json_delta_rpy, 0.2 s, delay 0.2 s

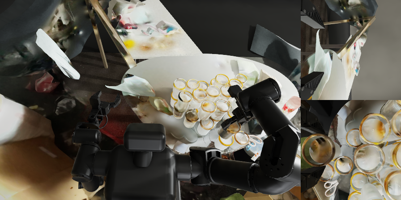R 234 -445 235, 0 0 -100, 31 -95 0, 83. L 479 235 159, 96 -14 -26, -14 -99 1, 108. Camera -168 -27 1103, 53 1 -85, 3 -100 1

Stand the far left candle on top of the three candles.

{"right": {"position": {"x": 1.9, "y": -9.0, "z": -2.1}, "rotation": {"roll": -0.1, "pitch": 0.0, "yaw": -1.6}, "grip": 0.64}}
